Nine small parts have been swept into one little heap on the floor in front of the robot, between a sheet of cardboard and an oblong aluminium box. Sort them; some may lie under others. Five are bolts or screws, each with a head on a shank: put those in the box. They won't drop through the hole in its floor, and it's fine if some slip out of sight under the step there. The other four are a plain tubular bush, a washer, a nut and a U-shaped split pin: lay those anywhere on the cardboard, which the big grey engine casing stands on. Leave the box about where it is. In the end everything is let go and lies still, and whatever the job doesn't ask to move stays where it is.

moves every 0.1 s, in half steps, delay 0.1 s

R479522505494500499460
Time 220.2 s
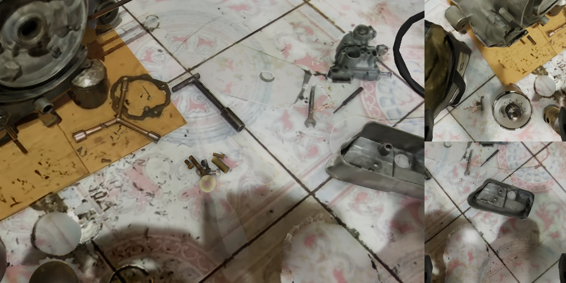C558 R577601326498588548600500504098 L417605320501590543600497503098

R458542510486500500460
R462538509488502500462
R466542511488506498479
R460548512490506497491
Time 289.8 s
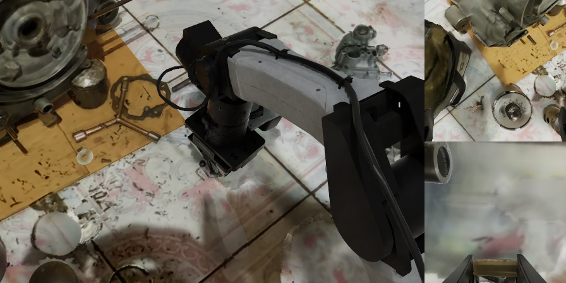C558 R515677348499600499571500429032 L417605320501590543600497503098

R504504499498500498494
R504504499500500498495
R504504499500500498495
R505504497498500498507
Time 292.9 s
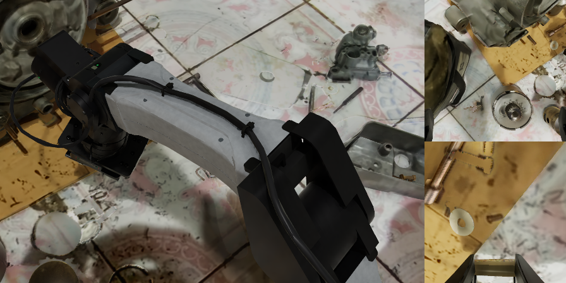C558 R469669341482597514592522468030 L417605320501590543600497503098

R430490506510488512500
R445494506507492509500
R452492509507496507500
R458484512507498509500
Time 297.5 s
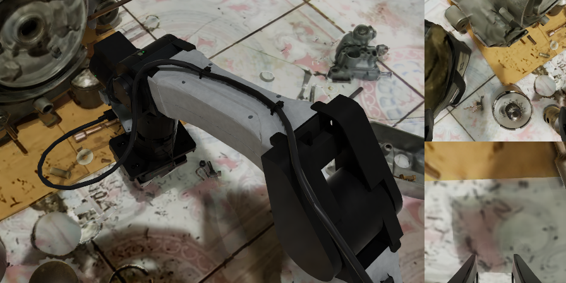C558 R490674339493600497581507558028 L417605320501590543600497503098

R562448517512438504500
R562450519512440502500
R558450518512444502500
R551452522512448502500
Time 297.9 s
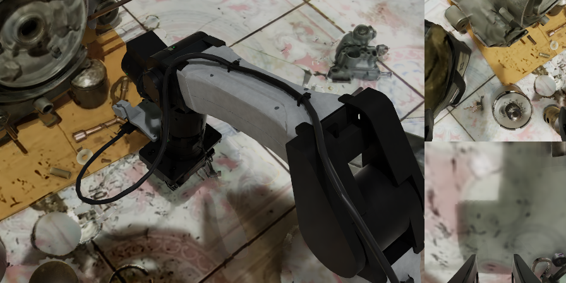C558 R500674339497600494562507578028 L417605320501590543600497503098

R546452521512456502500
R530452518512468504500
R524452518512474504500
R522452517511478506500
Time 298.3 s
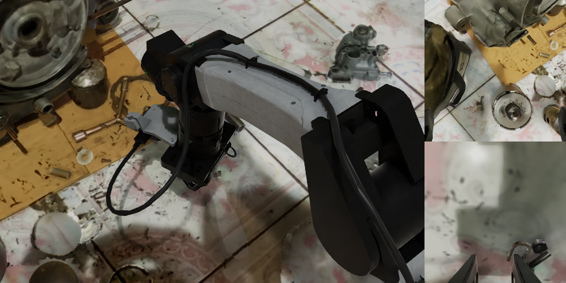C558 R507674339501600494545505589028 L417605320501590543600497503098

R526452518511480506500
R525452520511482506500
R521452519511482506500
R521454519511484506500
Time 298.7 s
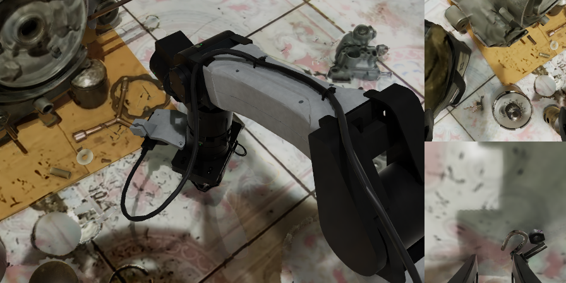C558 R510674339503600493537505593028 L417605320501590543600497503098

R520454519511486506500
R513454520513490506500
R507454519513494508500
R506454517511496508500
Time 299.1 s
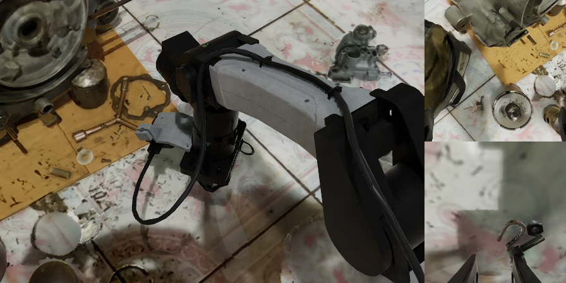C558 R512674339504600493531505595028 L417605320501590543600497503098

R503454519511498508500
R503454519511498508500
R501460518511500508500
R498472512507500505500
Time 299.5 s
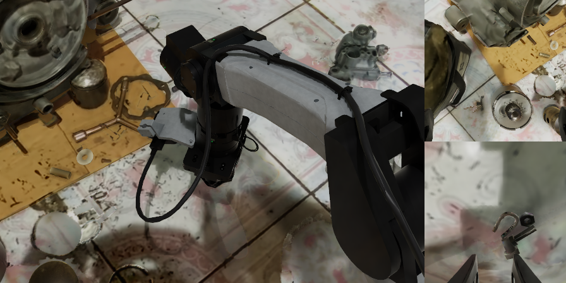C558 R513671340503600496530503595028 L417605320501590543600497503098

R499488506
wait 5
R497500504
R497500504
hold
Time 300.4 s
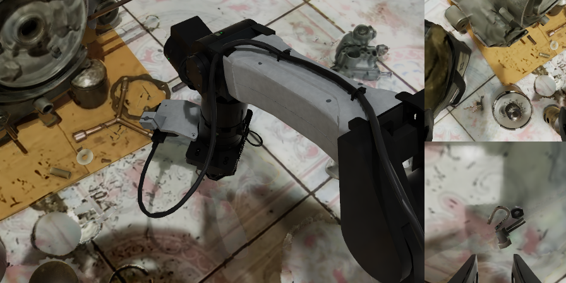C558 R513668341501600498529501596028 L417605320501590543600497503098

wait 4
R504510501500486500500
R508516503500474500500
R515526506498462500500
R520534503496460499500
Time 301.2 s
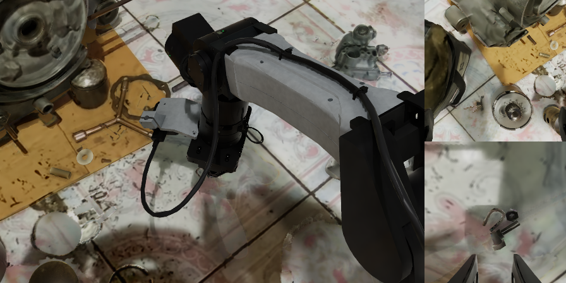C558 R513668343500600500523500597028 L417605320501590543600497503098

R519536495494466497500
R516536486493478495500
R511532481493486495500
R509532481493492495500
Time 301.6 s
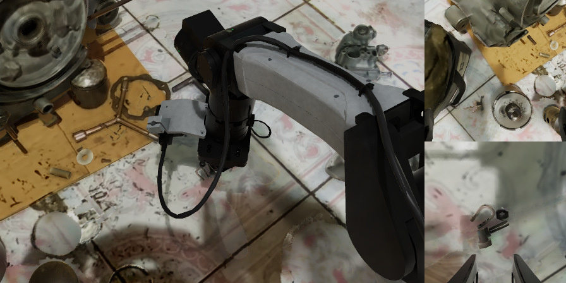C558 R515669345499600502510498600028 L417605320501590543600497503098

R509530481493496495500
R509530481493496495500
R509530481492496497500
R506530485492498497500
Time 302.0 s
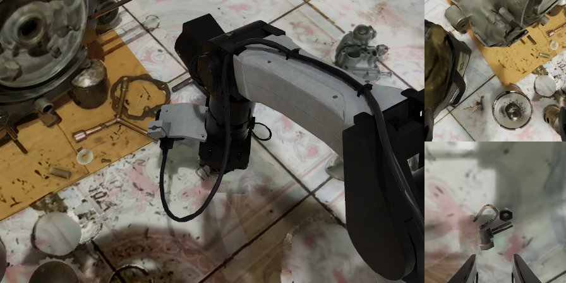C558 R515670345499600501508499600028 L417605320501590543600497503098

R506532489494498497500
R506532489494498497500
R508536485493500495500
R508540485493500495500
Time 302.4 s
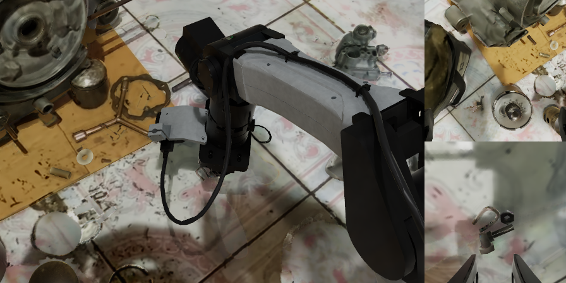C558 R515671345499600502507498600028 L417605320501590543600497503098

R508540487493500495500
R508540485493500495500
R506540485493500495500
R506536485493500495500
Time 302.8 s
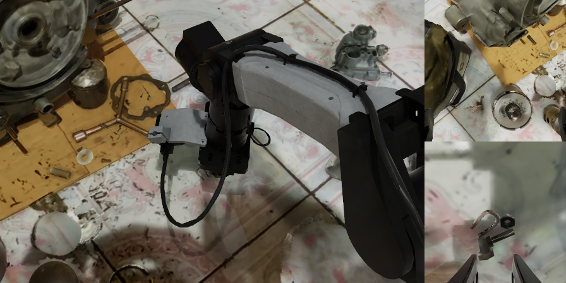C558 R515673345499600502507498600028 L417605320501590543600497503098

R506532485491500495500
R506530485492500497500
R506528485492500497500
R506528485492500497500
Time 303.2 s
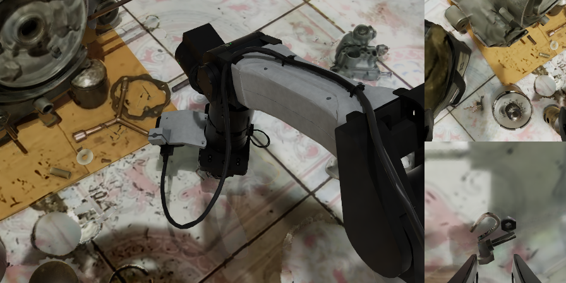C558 R515674345499600502507498600028 L417605320501590543600497503098

R506526485493500495500
R506522489495500495500
R503514492
R501506496
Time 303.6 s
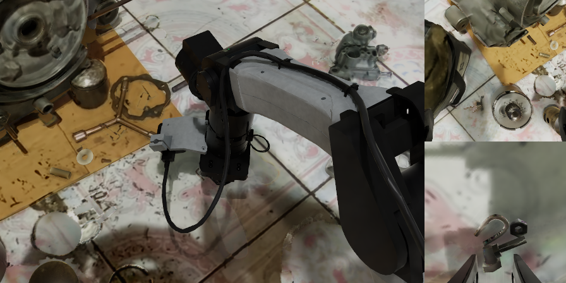C558 R516677343501600499507501600028 L417605320501590543600497503098

R500504498
R498504498
R498504498498500500495
R498504498498500500495
R499504496498500500494
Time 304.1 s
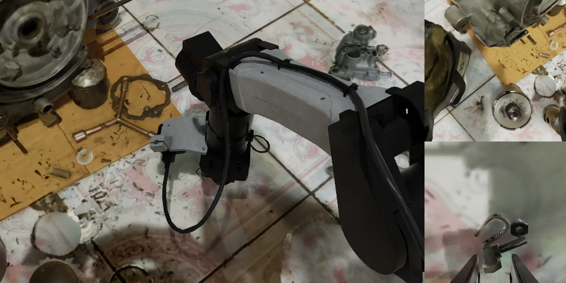C558 R516677343501600499507501600024 L417605320501590543600497503098

R499504496498500500494
R499504496498500500494
R499504496498500500494
R499504496498500500494
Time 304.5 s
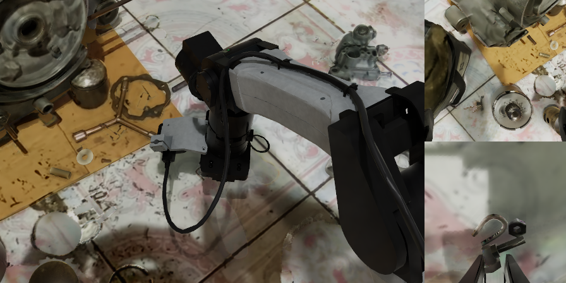C558 R516677344501600500507500600016 L417605320501590543600497503098

R501504496498500502495
R501504496498500502495
R499504496498500500495
R499504496498500500495
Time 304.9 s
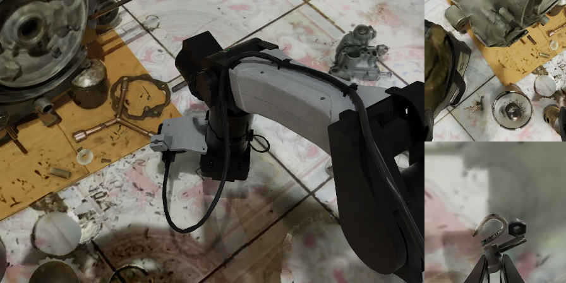C558 R516677344501600500507500600012 L417605320501590543600497503098

R499504496498500502507
R499504496
R499504496
R499504494
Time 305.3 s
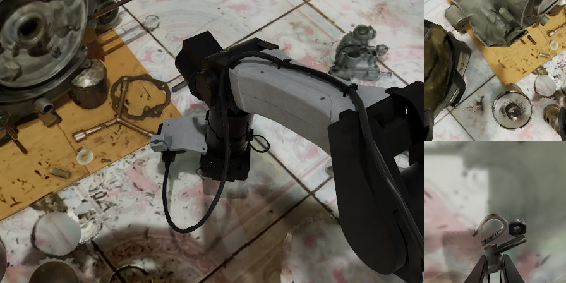C558 R516677344501600500507500600012 L417605320501590543600497503098

R499504496
R499504496
R499504496
R499504496
R493488503502500502500
R490474511505500505500
R494446513505500505500
R500420514505500505500
R527396520509500507500
R555380528513500510500
R577384529517500510500
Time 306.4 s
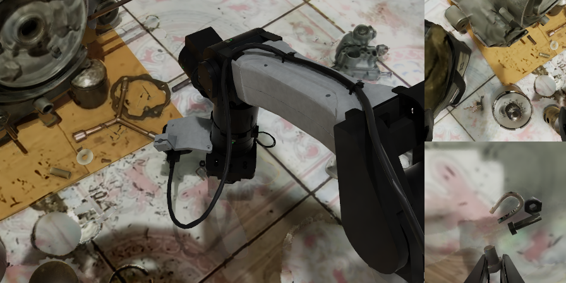C558 R520672341505600492508507599012 L417605320501590543600497503098

R574394533521496511500
R574414521517494508500
R551440507511492506500
R556448504510492503500
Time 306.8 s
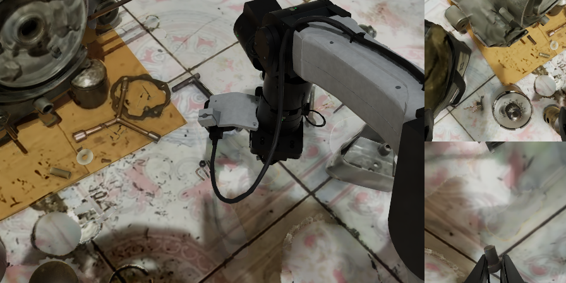C558 R533662344502600495510505599012 L417605320501590543600497503098

R564444503510494503500
R580438505512496504500
R585436510513496506500
R586442508514494504500
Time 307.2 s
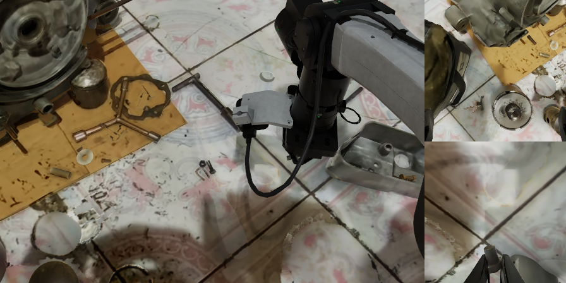C558 R544660343502600493510507599012 L417605320501590543600497503098

R582448506514492504500
R584452504512492504500
R587454502512490502500
R584458504514492502500
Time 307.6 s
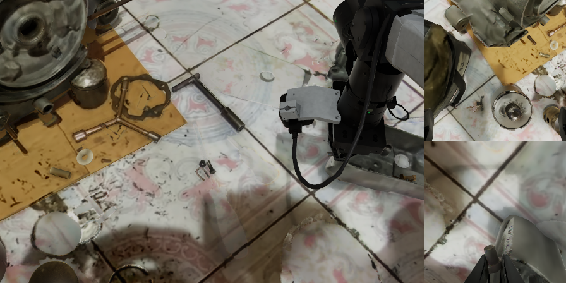C558 R559658344501600493511507599012 L417605320501590543600497503098

R585458502514490502500
R586460504514492500500
R584460504514492500500
R582474506514492500500
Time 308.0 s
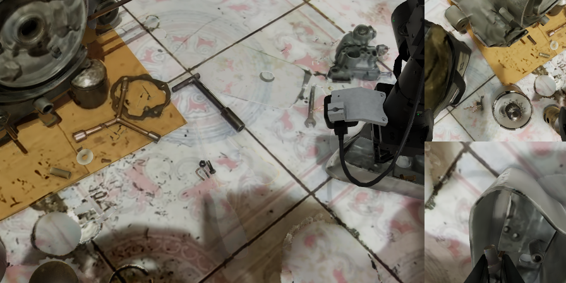C558 R573658344500600493511507599012 L417605320501590543600497503098

R580488505514490500500
R574498505512490500500
R548514503510492499500
R525524506508492499500
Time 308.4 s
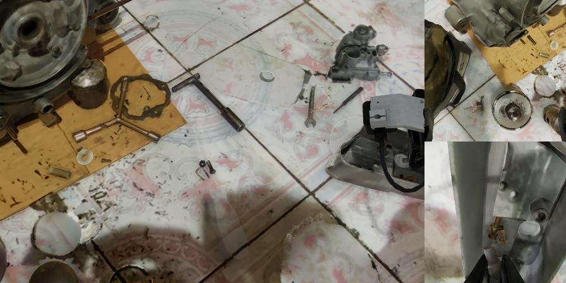C558 R586659343499600495510505599012 L417605320501590543600497503098

R510530501506494499500
R510526501504496499500
R510520501
R512514504
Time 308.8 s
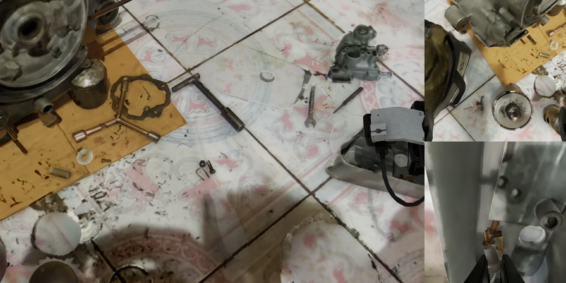C558 R587666343499600497508503600012 L417605320501590543600497503098

R512510504
R510502503
R509500505
R509502509
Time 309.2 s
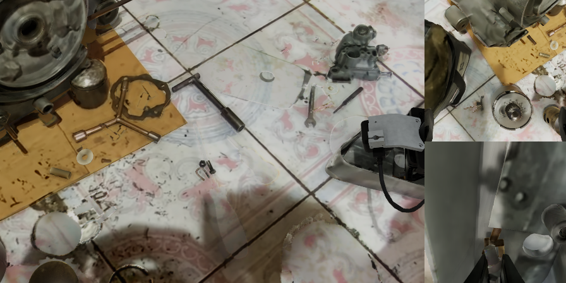C558 R588669343499600496508504600012 L417605320501590543600497503098

R509502509
R509502507
R511500510
R511496510504498499514
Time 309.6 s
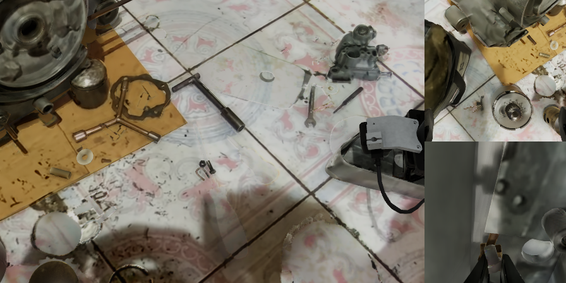C558 R588671344499600496508504600012 L417605320501590543600497503098

R509492507504498499509
R509488509506498499500
R509486509506500499500
R509486509506500499500
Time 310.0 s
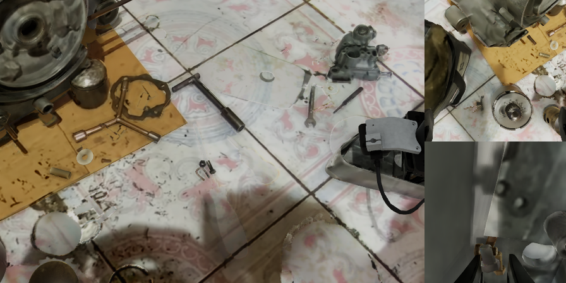C558 R588672344499600496507504600022 L417605320501590543600497503098

R509488509506500499500
R509488509506500499500
R505488509506498499500
R503488508
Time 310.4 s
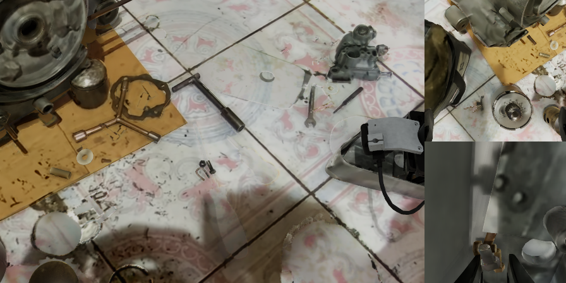C558 R589672344499600496507504600021 L417605320501590543600497503098

R501488506
R501488506
R501488506
R501488506
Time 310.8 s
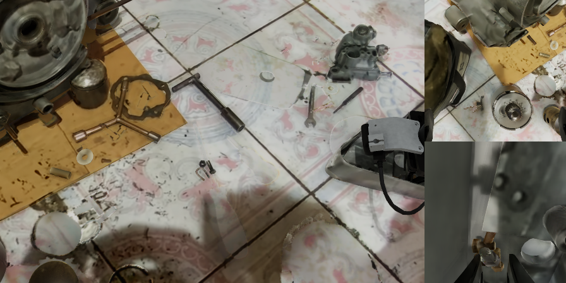C558 R589672344499600496507504600021 L417605320501590543600497503098

R501488506
R501490506
R501492506
R501494504
R501496504
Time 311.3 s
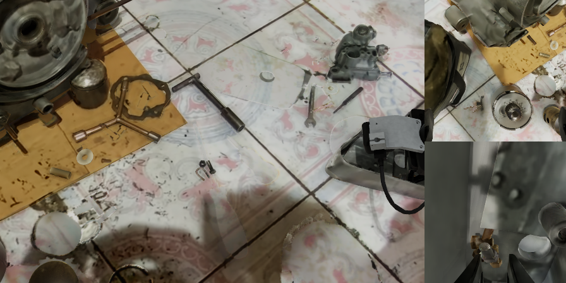C558 R589671344500600498506502600021 L417605320501590543600497503098

hold
hold
hold
hold
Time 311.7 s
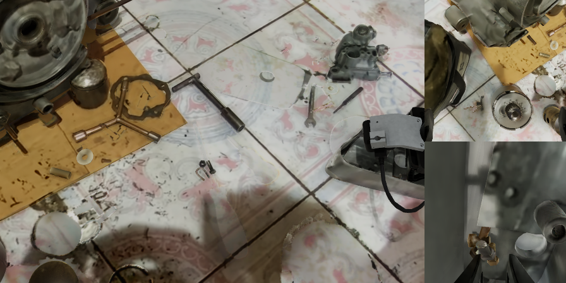C558 R589671345500600498507502600021 L417605320501590543600497503098

R501470506504502499500
R502438514506500499500
R478406515506496499500
R452394513506490499500
R426430508502488498519
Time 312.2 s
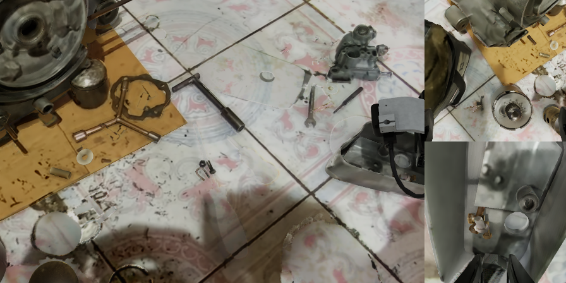C558 R589659346500600501506499600021 L417605320501590543600497503098

R406468505500486500519
R404498496496490501509
R428506492494494501500
R427506490494496501500
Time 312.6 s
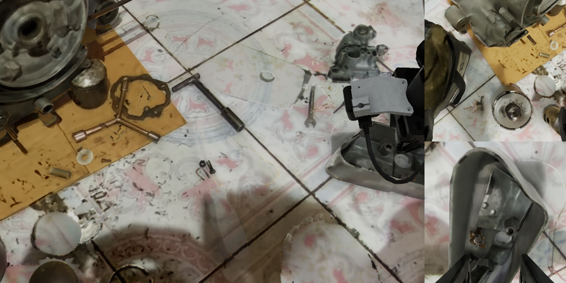C558 R576652348500600503497497600040 L417605320501590543600497503098

R421508489492496499500
R407510489492494499500
R426508491494496499500
R430516494494496499500
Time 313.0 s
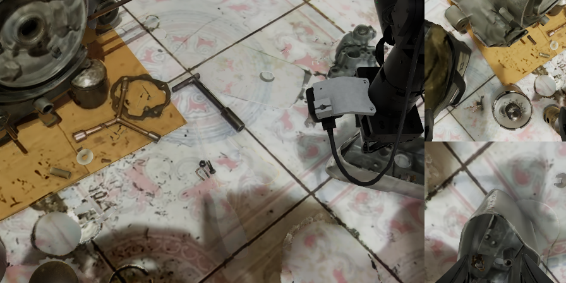C558 R563652348500600502491498600040 L417605320501590543600497503098

R426524493494496499500
R412532493492494499500
R430534494490496499500
R432544498490496497500
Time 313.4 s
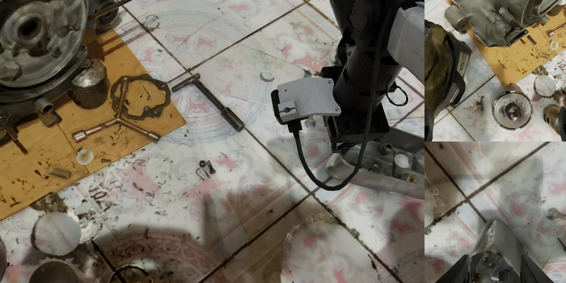C558 R552651347499600503486497599040 L417605320501590543600497503098

R428554498490496497500
R413560498490492497500
R432554496490496497500
R434554497490496497500
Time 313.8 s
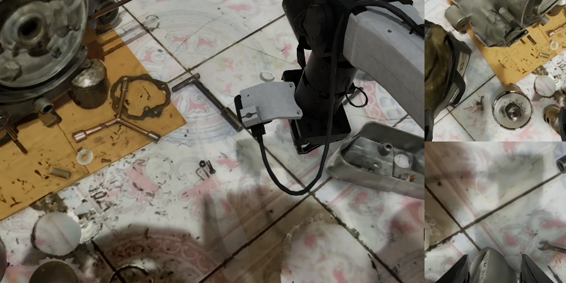C558 R540655347499600502481498598040 L417605320501590543600497503098

R428556498493496495500
R416560496493492495500
R432556492491494495500
R446552494491496495500
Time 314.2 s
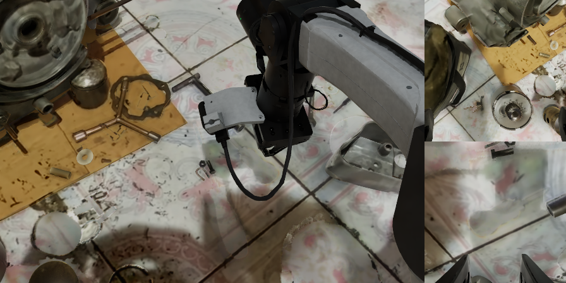C558 R529659348499600502477498597040 L417605320501590543600497503098

R452548495493498495500
R452548493493498495500
R457548492491498495500
R465546493491498495500
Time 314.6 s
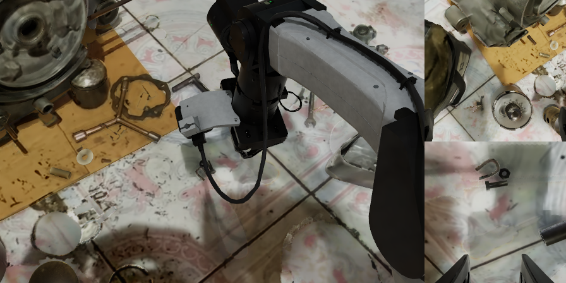C558 R522661349498600502474498597040 L417605320501590543600497503098

R471544492491498495500
R473544488491498495500
R474542486491498495500
R474544486491498495500
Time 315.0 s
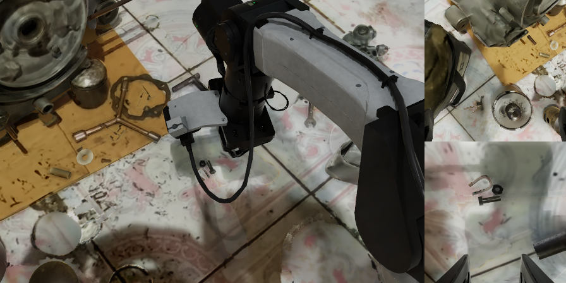C558 R518663349498600502473497596040 L417605320501590543600497503098

R473544488491498495500
R478542487491498493500
R484540486491500493500
R490540486491500493500
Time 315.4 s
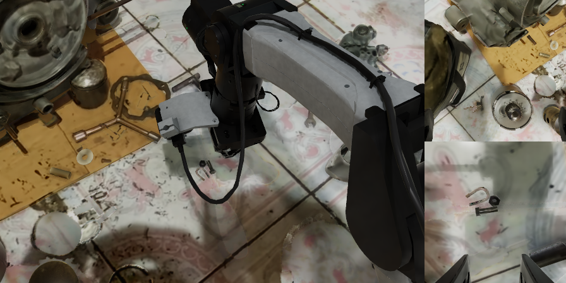C558 R516663350498600502472497596040 L417605320501590543600497503098

R492538487491500493500
R494538487491500493500
R494538485491500493500
R496534487493500495500
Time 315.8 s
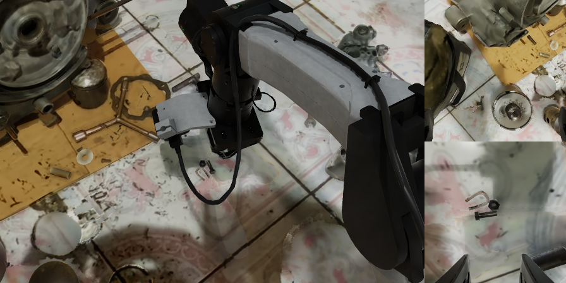C558 R515665349499600501472498596040 L417605320501590543600497503098

R499520492
R503510494
R503506494
R503506494
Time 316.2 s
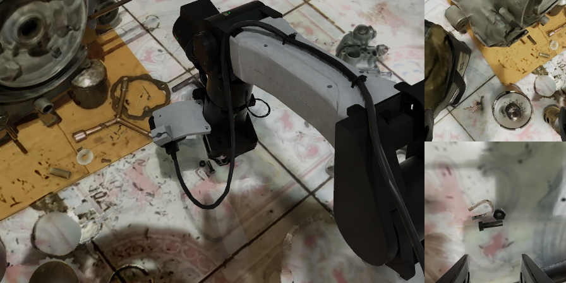C558 R514667348500600499472501596040 L417605320501590543600497503098

R503506496
R505506497
R505506497
R502504498
hold
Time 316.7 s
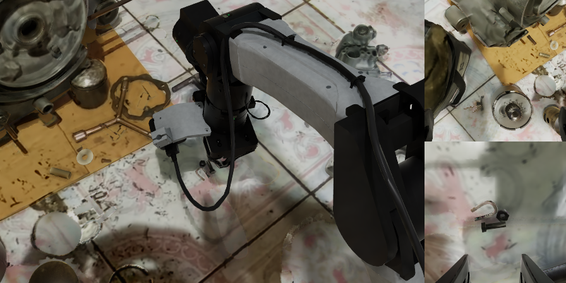C558 R514668348500600498472502596040 L417605320501590543600497503098

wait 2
R494514499
R490526497
R489534490
R492530489
